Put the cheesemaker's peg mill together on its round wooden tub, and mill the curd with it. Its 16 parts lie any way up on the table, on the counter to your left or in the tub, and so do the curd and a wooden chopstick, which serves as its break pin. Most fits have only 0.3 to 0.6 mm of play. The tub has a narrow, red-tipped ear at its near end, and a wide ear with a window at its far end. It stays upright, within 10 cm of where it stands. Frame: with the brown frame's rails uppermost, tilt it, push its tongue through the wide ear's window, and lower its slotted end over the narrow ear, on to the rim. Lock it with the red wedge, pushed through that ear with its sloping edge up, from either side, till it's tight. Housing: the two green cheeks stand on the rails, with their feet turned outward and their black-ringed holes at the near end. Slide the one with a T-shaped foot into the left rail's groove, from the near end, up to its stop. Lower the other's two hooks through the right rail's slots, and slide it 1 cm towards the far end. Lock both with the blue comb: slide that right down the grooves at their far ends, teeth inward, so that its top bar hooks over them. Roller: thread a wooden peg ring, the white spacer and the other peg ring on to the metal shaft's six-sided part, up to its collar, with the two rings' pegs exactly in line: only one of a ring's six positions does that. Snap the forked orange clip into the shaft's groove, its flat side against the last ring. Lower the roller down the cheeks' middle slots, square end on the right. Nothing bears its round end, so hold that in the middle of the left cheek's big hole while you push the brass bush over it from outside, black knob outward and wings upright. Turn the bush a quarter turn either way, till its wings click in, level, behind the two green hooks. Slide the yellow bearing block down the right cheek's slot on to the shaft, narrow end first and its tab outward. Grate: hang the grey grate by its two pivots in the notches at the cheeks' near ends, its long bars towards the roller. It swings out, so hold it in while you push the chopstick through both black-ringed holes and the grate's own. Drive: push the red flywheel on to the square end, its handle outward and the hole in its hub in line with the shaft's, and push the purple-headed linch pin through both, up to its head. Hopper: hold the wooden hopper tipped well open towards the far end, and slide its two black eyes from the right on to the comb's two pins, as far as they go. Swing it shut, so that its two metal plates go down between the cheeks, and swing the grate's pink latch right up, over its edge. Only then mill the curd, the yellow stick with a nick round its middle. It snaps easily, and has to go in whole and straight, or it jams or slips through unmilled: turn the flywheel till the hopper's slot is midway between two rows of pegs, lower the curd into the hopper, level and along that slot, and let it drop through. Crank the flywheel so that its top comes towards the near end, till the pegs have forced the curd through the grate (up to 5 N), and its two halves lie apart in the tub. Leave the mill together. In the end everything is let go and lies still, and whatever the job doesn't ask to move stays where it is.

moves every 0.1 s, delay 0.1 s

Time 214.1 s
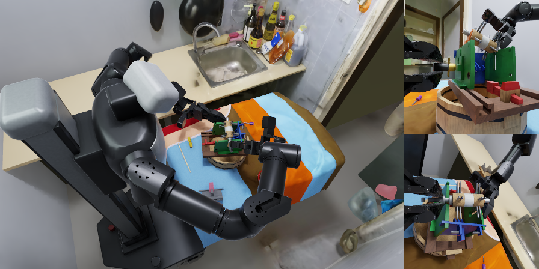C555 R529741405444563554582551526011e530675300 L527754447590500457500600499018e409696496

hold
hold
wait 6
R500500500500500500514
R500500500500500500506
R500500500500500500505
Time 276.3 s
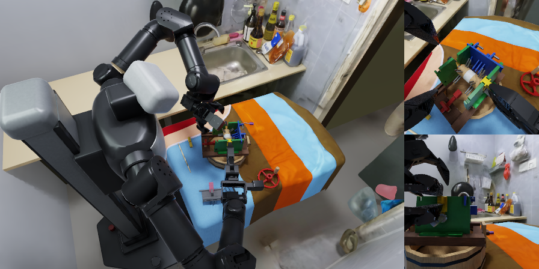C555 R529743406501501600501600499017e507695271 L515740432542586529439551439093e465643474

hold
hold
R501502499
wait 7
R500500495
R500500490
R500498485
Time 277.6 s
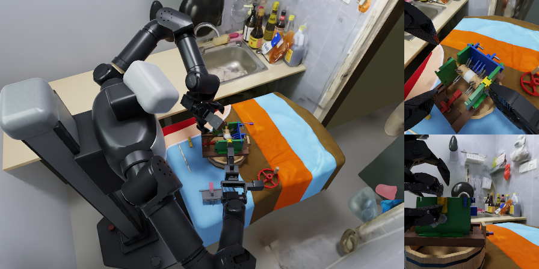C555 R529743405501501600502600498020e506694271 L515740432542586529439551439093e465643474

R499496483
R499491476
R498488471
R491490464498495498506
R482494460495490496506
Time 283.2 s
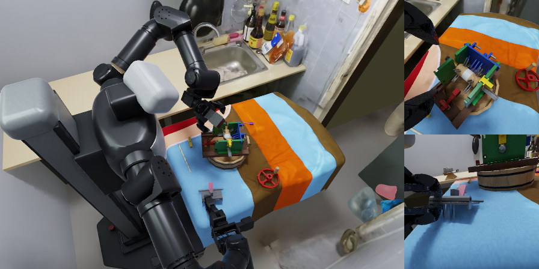C555 R501776355466542584504590457017e498681259 L516738430542588520434545439092e462644478

R512467506507502490490 L515467486477514502478
R516469520512504482490 L516466485476515502483
R512470528515504481490 L516464485475515502465
R510472529516504480490 L514464484474517502471e466512521
R510473530517504479490 L515461484472518502467e469509517
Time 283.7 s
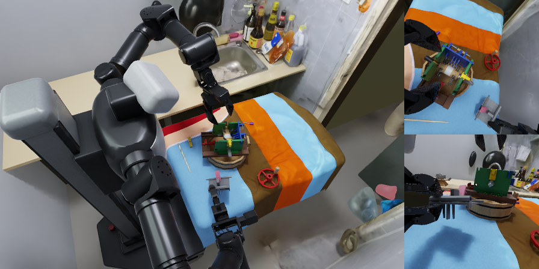C555 R509760363481532593526593473017e494674256 L523724423537589475418519446059e448652491

R509474529517504479490 L514461486472519503480e478511512
R509474530517504480490 L515463489473519504489
R510474530517505480490 L515469491475516504500
R510475529516505480490 L516473491477514503500
R510478528515504481490 L515474490479514503500
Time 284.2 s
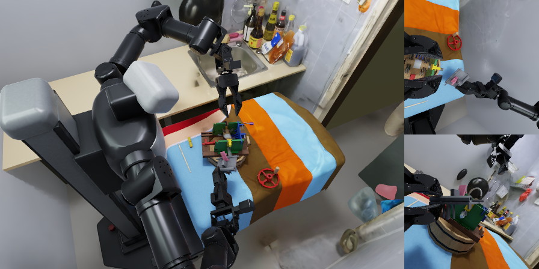C555 R516745378498506600561579496017e495681258 L529705414516567428404495474034e443658495

R511479527515504481490 L513480493484510502500
R512479526515504481490 L510487495489506501500
R512479526514504481490 L505494497494503501500
R513478526514505481490 L503498499
R513477526515505481490
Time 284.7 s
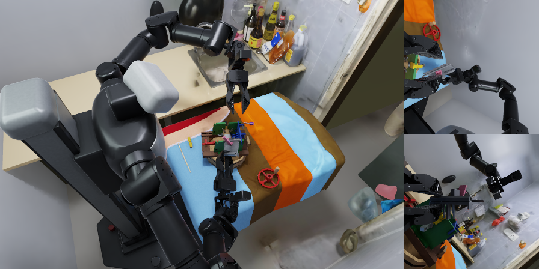C555 R522733392503478598585552509017e501697268 L533697411503551414401488490033e450662492

R514478526515505481490
R515478526514505481490e512531540
R515478526514505481490e512528543
R511483521511503485490
R508488515508502490490
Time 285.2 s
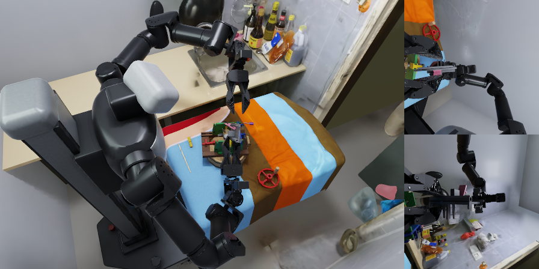C555 R528721404499453588598519511017e505712285 L533697411503551414401488490033e450662492

R506494506504502495490
R503497502
R502499500
R501498500
R501498500
R501498500
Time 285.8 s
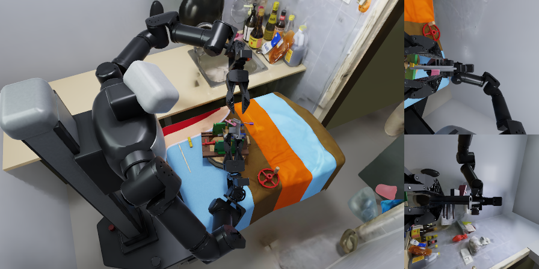C555 R530720407497449586599512510017e506716291 L533697411503551414401488490033e450663492

R501498500
R501498500
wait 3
L499505493
L499510486501500501500
L498513481
L498514481
L498512485
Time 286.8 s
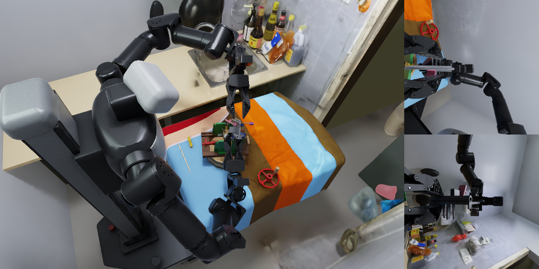C555 R530719407498449586599512510017e506716291 L533699407503551414401488489033e451663491

L498510488
L499506493
L499504497
L499502500500500500467
L499502500500499500467
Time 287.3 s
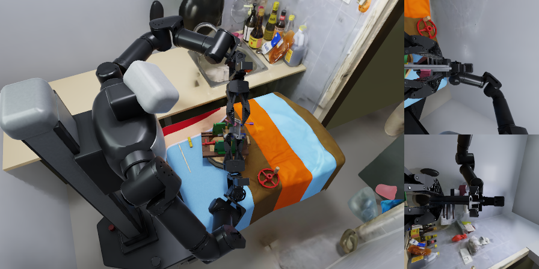C555 R530719407498449586599512510017e506716291 L533703402502551414401487490029e453664490

L499502500500499500476
L499502500501500501491
L500502500501500501491
L500502500501500500491
L499502501
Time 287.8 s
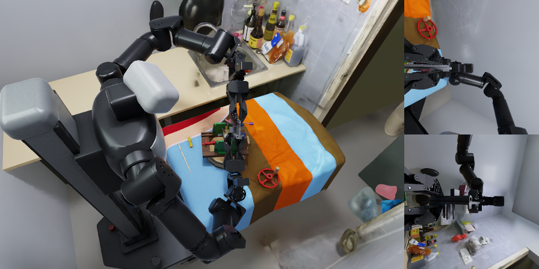C555 R530719407498449586599512510017e506716291 L533703401503551414401487489010e453664490

L499502501
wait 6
R500500500500500500514
R500500500500500500511
R500500500500500500509
hold
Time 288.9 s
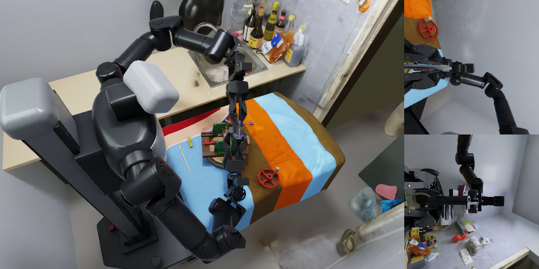C555 R530719407497449586599512510025e506716291 L533703402503552415401488489010e453664490

hold
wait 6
R501504494
R501507489
R501512481
R500515478
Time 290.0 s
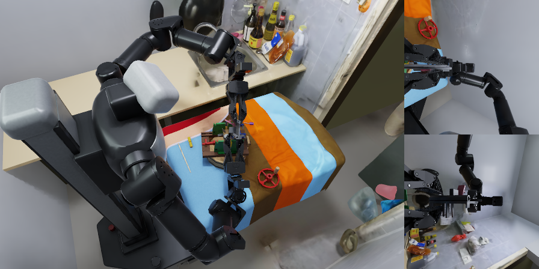C555 R530720404497448586599511510026e505715288 L533703402503552414401487489010e453664490

R490512479492500506500
R480506483485500512500
R470501489481499516514 L497502501503501500491
R467498497481499519514 L494505503507501500491
R465498501482498520538 L487509506515502499491
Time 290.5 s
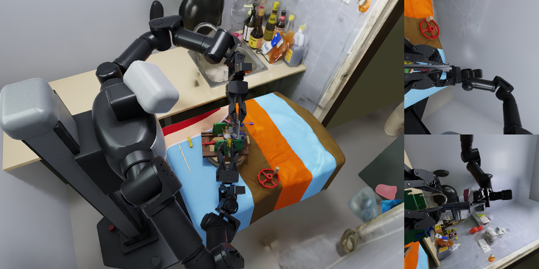C555 R523725397506469595595531504032e503702273 L532704402502554416401487489010e453663490

R465501503482497520531 L482513510521503498491
R465504506482495520535 L478514511524504497491
R464506509482493519521 L477516511525504497491
R465509512483490517526 L476516510526504497491
R467510515485489515518 L475517511527504497491
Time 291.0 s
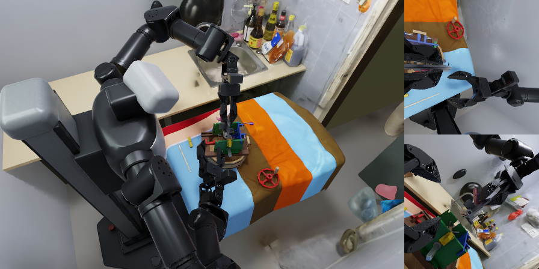C555 R507729399504503600579561495075e499685261 L524711408501579439401493490010e452653489

R469513518485487511512 L478515510524504498491
R469517521485485508505 L482513508520504498491
R474519524486485505500 L490514505512502498491
R477522525487485503500 L494516502506501499491
R484517521491489502500 L498516502
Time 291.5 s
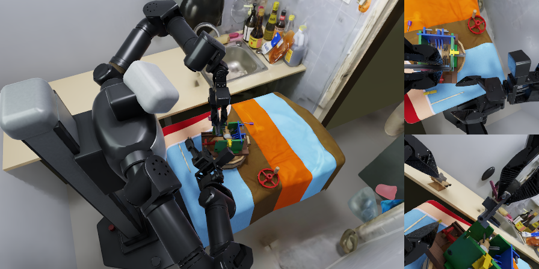C555 R489740409475532591566575492093e507687268 L515720413503596472400501493010e455643484

R491513516494493500500 L498516500
R496508507496497500500 L500510500
R499502502 L499504499
hold
hold
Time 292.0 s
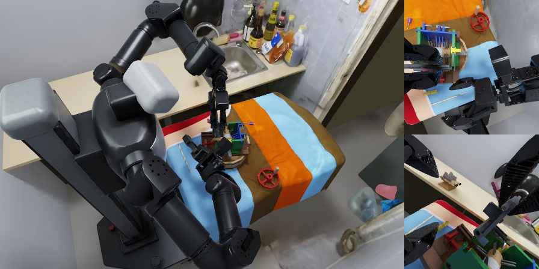C555 R485745415467539586566575491093e514691277 L514724413502596473400500493010e456644483

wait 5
L500503499
L500507498
L499507497503501500491
L499506497506500501491
L500504497506500501491
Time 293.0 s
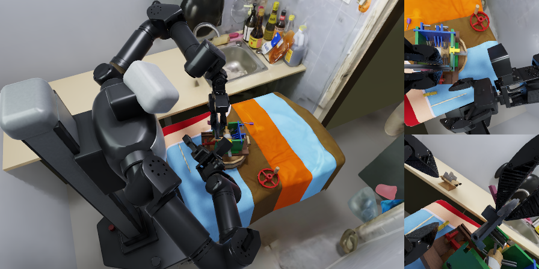C555 R485745414467539586566575491093e514691277 L514726412502597476400501494010e458645482

L501503499505500500491
L501503501
L500505501
L500504501
L499503500
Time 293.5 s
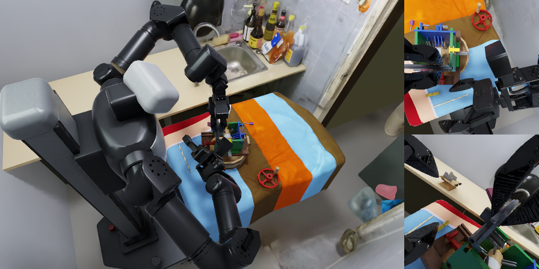C555 R485745414467539586566575491093e514691277 L514728411503598481400501494010e462643479

L500501499
L500501499
L500502500497500500491
L500502502495500500491
L499503504494499500491
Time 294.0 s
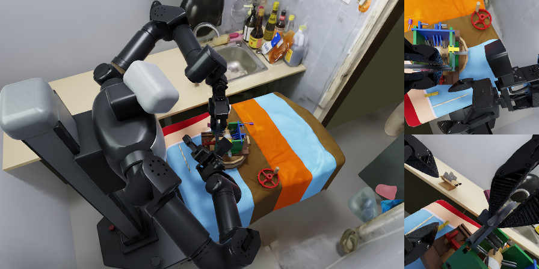C555 R485745414467539586566575491093e514691277 L514729411503598479400501494010e461644479

L499504504495499500491
L499505502497500501491
L499505501
L499505501
L500505501
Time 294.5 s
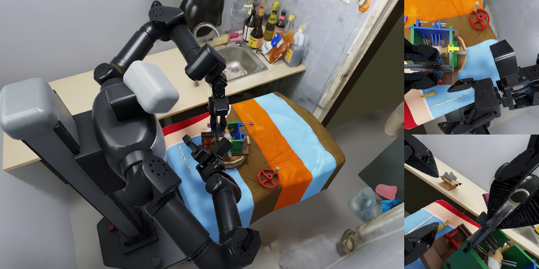C555 R485745414467539586566575491093e514691277 L514731412502597474400501494010e458647483

L500503501
hold
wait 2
L501506500
L501512500
L500516500
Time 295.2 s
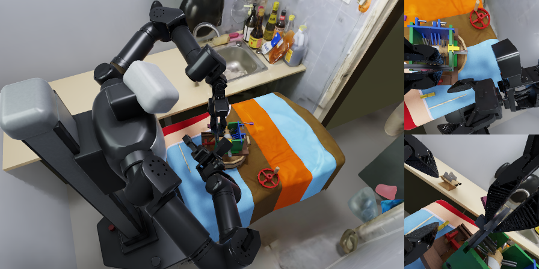C555 R485745414467539586566575491093e514691277 L514733412502596474400501494010e459649483

L499517500
L499517500
L499517500
L500515500
L500513500
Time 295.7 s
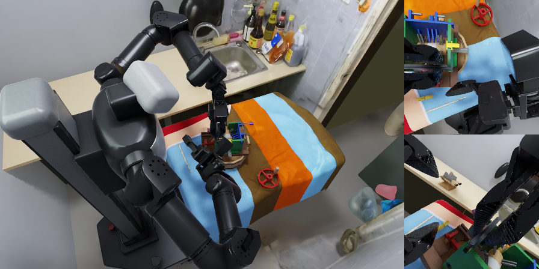C555 R485745414467539586566575491093e514691277 L514741412502596474400501494010e460653483

L500509500
L499507500
L500506500
L500506500
L500506500
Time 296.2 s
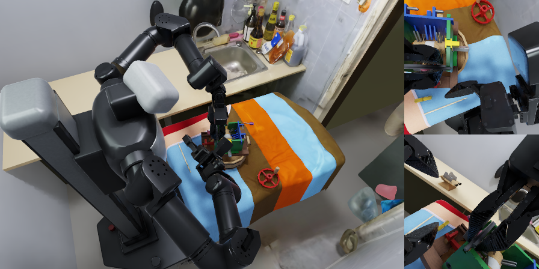C555 R485745414467539586566575491093e514691277 L514744412502596474400501494010e460655483

L500506500
L500504500
hold
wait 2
L500501500500499500514
L500501500500499500512
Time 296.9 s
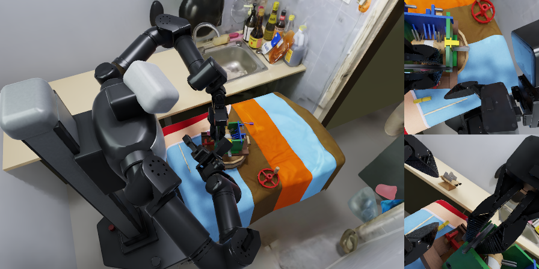C555 R485745414467539586566575491093e514691277 L514746412502596474400501494010e461656483

L499501500500500500510
hold
hold
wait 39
L500494502
L500488503
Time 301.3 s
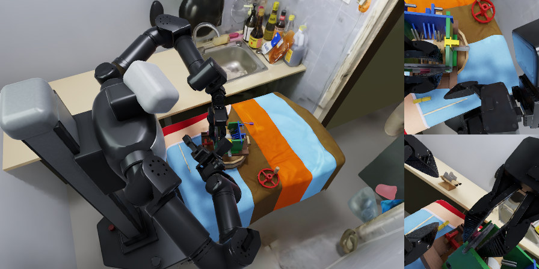C555 R485745414467539586566575491093e514691277 L514746412502596474400501494020e460655484

L501480505
L500475507
L489473513498498498500
L477473519496497496500
L465486523494496496512
